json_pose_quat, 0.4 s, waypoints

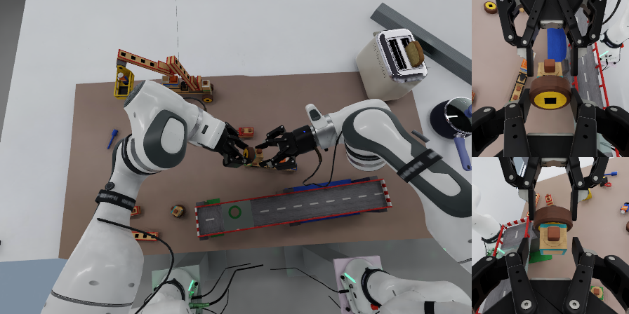R 475 52 287, -22 89 -40, 94 8 -34, 58. L 480 97 300, -21 -67 -71, -94 -6 34, 51. Camera 324 140 934, 23 -2 -97, -5 -100 1
{"right": {"position": [0.475, 0.052, 0.287], "rotation": [0.487, -0.631, -0.548, -0.253], "gripper": 0.058}, "left": {"position": [0.480, 0.097, 0.300], "rotation": [0.351, 0.715, -0.588, 0.140], "gripper": 0.051}}

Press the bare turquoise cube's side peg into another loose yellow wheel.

{"right": {"position": [0.476, 0.056, 0.283], "rotation": [0.488, -0.629, -0.549, -0.252]}, "left": {"rotation": [0.350, 0.715, -0.589, 0.140], "gripper": 0.011}}
